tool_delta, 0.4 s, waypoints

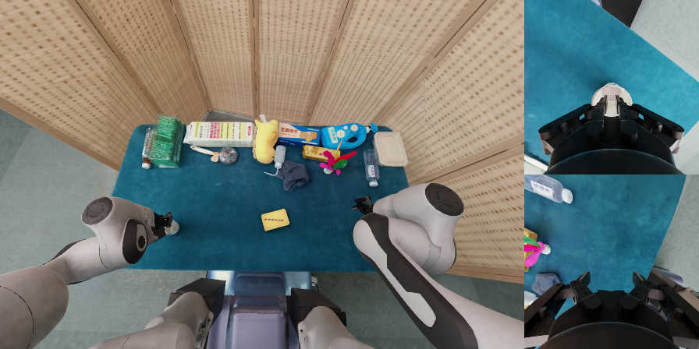R 354 681 90, 0 100 0, 25 0 -97, 85. L -387 771 83, 0 100 0, -86 0 -51, 17. Camera 853, 0 93 37, 100 0 0

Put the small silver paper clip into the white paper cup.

R500501500500499500501 L502501390500499500500
